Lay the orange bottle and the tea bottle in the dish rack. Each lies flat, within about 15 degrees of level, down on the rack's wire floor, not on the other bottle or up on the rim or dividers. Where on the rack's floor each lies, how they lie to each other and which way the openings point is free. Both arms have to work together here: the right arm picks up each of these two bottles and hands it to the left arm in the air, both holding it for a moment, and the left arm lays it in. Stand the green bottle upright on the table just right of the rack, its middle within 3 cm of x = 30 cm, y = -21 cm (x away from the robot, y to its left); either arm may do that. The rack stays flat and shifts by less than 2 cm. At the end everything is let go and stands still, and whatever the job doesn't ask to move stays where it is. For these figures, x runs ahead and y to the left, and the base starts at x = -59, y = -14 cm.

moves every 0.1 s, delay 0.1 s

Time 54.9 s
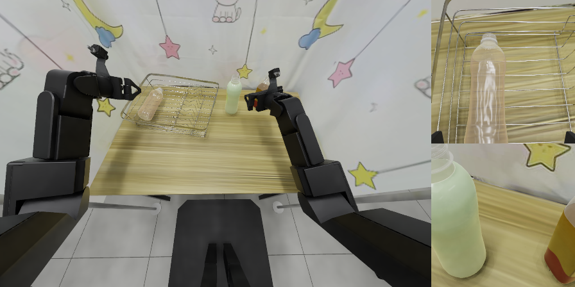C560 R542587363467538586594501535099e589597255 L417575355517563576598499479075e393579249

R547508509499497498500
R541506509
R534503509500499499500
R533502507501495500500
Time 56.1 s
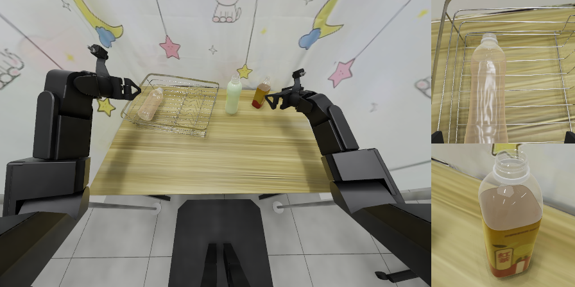C560 R567593372458538582589500546099e606585258 L417575355517563576598499479075e393579249

R496505510500499500500
R495504510
R496504510
R496504508
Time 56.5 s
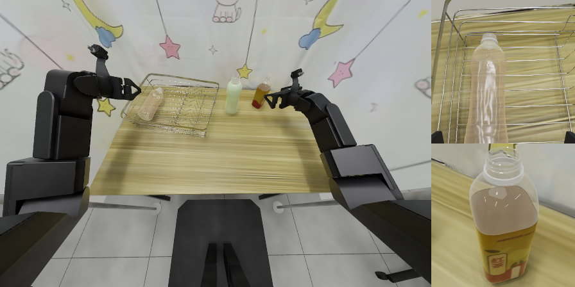C560 R567594375457539582589500546099e606584260 L417575355517563576598499479075e393579249

R495503505
R495501503
R495500502
R495501502
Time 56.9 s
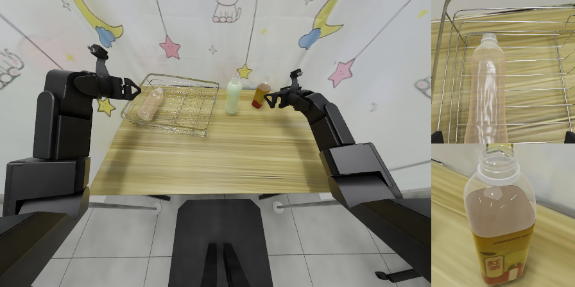C560 R567595376458539582589500546099e606584261 L417575355517563576598499479075e393579249

R495500503
R496500502
R498500501
hold
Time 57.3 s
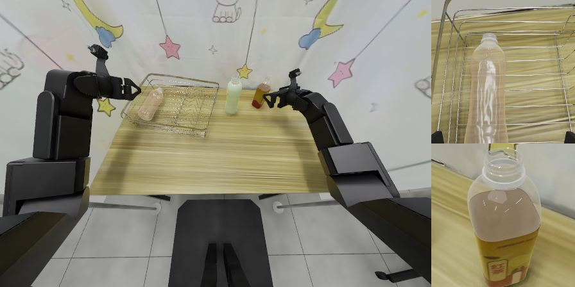C560 R566595376457539582589500546099e605584262 L417575355517563576598499479075e393579249

hold
R494506512
R490510521
R487511523
R491511518
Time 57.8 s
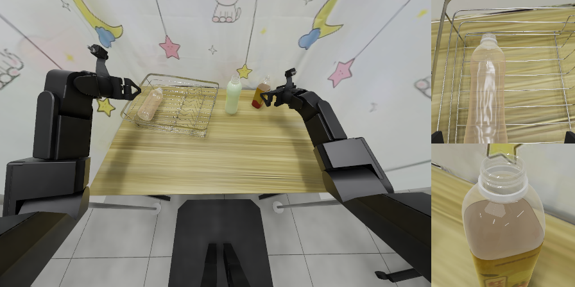C560 R563597381457538582589500547099e602584266 L417575355517563576598499479075e393579249

R497510510
R498508508
R497505509
R495505509
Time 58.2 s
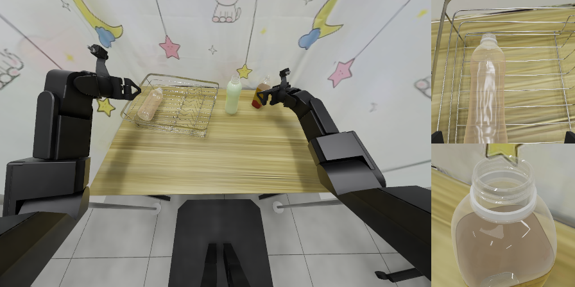C560 R561600386457538582589500546099e599582271 L417575355517563576598499479075e393579249

R495504508
R497505506
R497505506
R497504506
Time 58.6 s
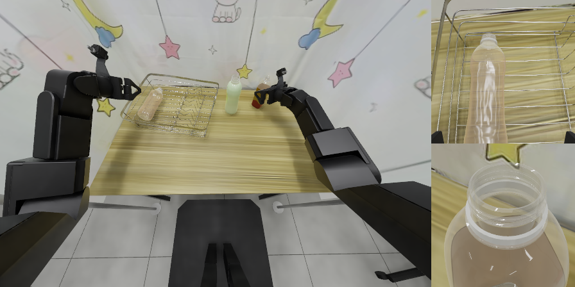C560 R560601389457538582589500546099e598581274 L417575355517563576598499479075e393579249

R497503506
R499502503
hold
hold
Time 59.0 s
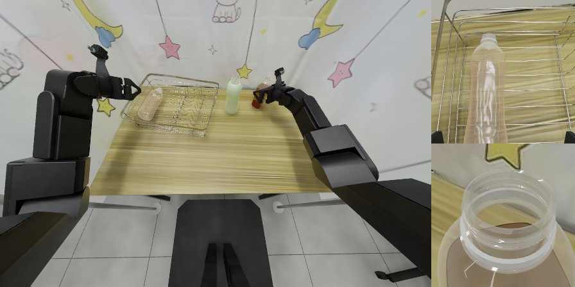C560 R559602390457538582589500546099e596581276 L417575355517563576598499479075e393579249

hold
R501501500500500500495
R501501500500500500495
R501501500499500500490
R501500500500500500490
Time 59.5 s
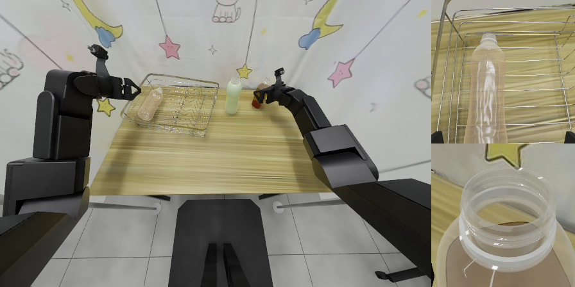C560 R559602390457539582589500546093e596581276 L417575355517563576598499479075e393579249

R501499500500500500490
R501500500500500500490
R501499500500500500490
R501499500500500500490
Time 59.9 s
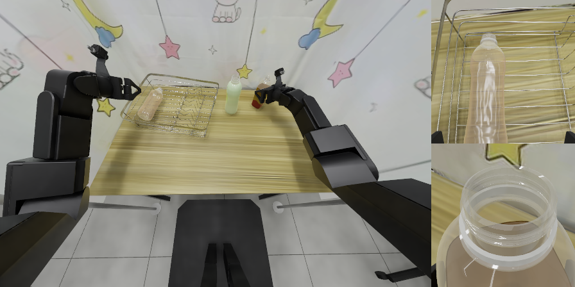C560 R559602390457539582589500546076e596581276 L417575355517563576598499479075e393579249

R501499500500500500490
R501500500500500499490
R501500500500500500490
R500499500500500500490
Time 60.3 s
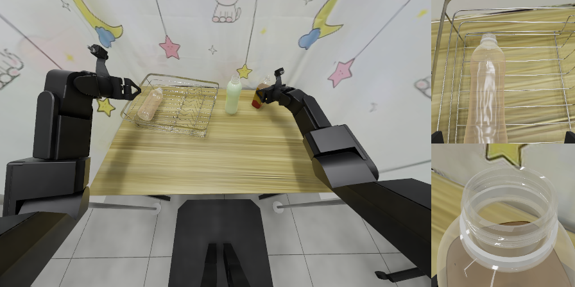C560 R559602390457539582589500547061e596581276 L417575355517563576598499479075e393579249

R500500500500500500490
R500500500500500500490
R501500500500500500490
R501500500500500500495
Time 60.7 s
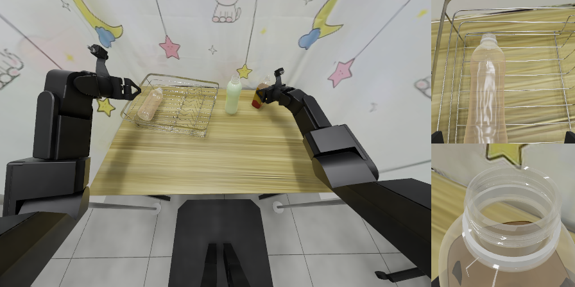C560 R559602390457539581588500547058e596581276 L417575355517563576598499479075e393579249

R500500500500500500495
R497486499500500500495 L514497494502504500514
R496472497500500500505 L528494489505508500514
R494461496 L536493485506510500509
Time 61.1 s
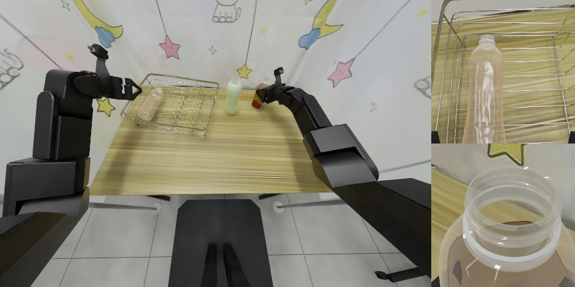C560 R558601390457541580588501547058e596581276 L419574354518562576597500476084e393580249

R490466486501498505500 L539494485506510499500
R486476475499497508500 L542494486506511498500
R486484470498497508500 L542495485505512498500
R485492466497497508500 L541495485505511499500
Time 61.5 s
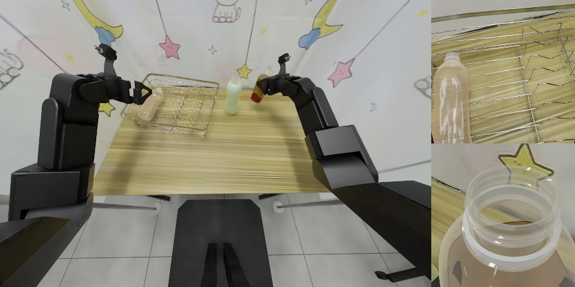C560 R553588385452539578587508549058e597583273 L432570349529555578593502464088e395582247

R485488467498497508500 L540495485505511499500
R485485467499497508500 L541495484506511499500
R483487467498497508500 L540496484505511499500
R480488466497496509500 L541495484505511499500
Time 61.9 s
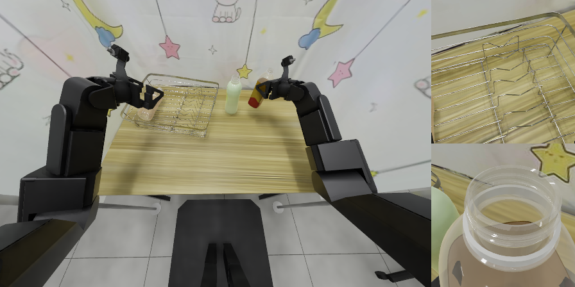C560 R549584372445538575583519552058e597588265 L445568344539549578588505452088e397585246

R478487468498496509500 L540494485506511499500
R476486470498496509500 L540494484506511499500
R474485472497496510500 L540496484505510499500
R473485473497496510500 L539495484505510499500
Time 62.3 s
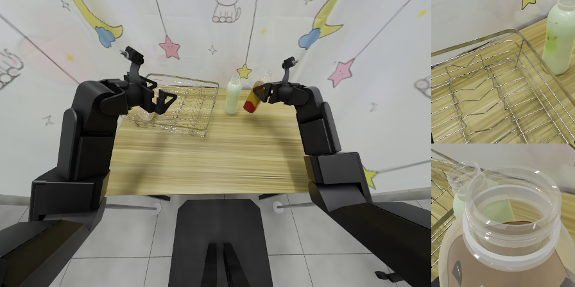C560 R541580361438536570578531554058e594593259 L459565339550543575580509441088e400587247

R469485478497496510500 L540494484506511499500
R467485481496496511500 L539493484506511499500
R465485484496495512500 L538493485505510499500
R464486488496495511500 L525494491504506499500
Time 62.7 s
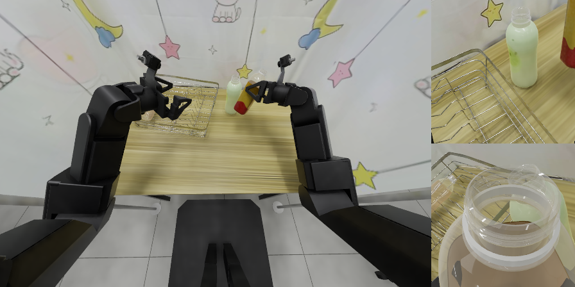C560 R530574354430530564570544556058e587596258 L473563333561538570572513431088e404589248

R463489492495496510500e467509506 L512494497503503499500
R461487495496495510500e466507508 L503496500
R460484498497495511500 L502497501
R463484501497496510500 L502497501
